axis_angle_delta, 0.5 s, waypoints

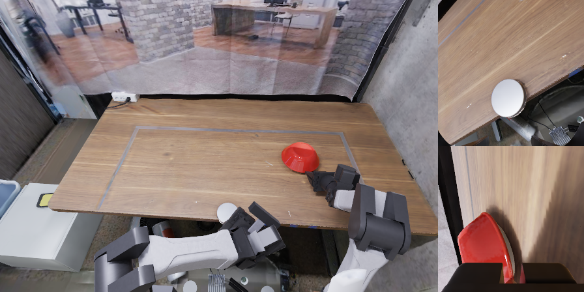R 501 -307 30, 84 4 -55, -55 -2 -84, 0. L 225 3 84, 76 5 -64, -37 -79 -49, 56. Camera -59 23 824, 65 4 -75, 6 -100 -1

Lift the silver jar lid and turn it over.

right position: -0.2 0.1 -0.3; rotation: 0.62 0.71 -0.33 0.8
left position: -0.3 1.1 -3.6; rotation: 0.66 -0.52 -0.54 38.7
